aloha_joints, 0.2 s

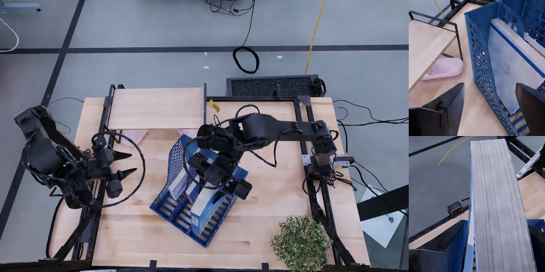R joints 9 112 131 -72 -35 -35, -169 -22 352, -64 41 -66, 55 84 -1, 39. L joints -46 70 80 -82 -51 -65, -67 217 323, 38 -72 -59, -89 -46 -2, 43. Camera -310 -36 1041, 42 4 -91, 2 -100 -3
[-0.810, 1.213, 1.395, -1.428, -0.895, -1.134, 0.54, 0.156, 1.963, 2.294, -1.258, -0.607, -0.618, 0.49]

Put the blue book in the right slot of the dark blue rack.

[-0.810, 1.213, 1.395, -1.428, -0.895, -1.134, 0.55, 0.169, 1.977, 2.281, -1.279, -0.568, -0.632, 0.00]
